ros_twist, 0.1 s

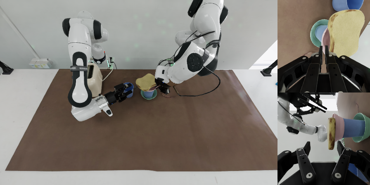R 515 -82 173, -54 84 1, 0 1 -100, 65. L 510 83 177, -37 -26 -89, -75 -49 45, 8. Camera 993 -39 788, -59 1 -81, 1 100 1

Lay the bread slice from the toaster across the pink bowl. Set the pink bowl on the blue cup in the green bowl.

right_twist: {linear: {x: -0.001, y: -0.002, z: -0.004}, angular: {x: 0.00, y: 0.00, z: 0.00}}
right_gripper: {position: 0.065}
left_twist: {linear: {x: 0.026, y: 0.018, z: 0.063}, angular: {x: 0.00, y: 0.00, z: 0.00}}
left_gripper: {position: 0.008}
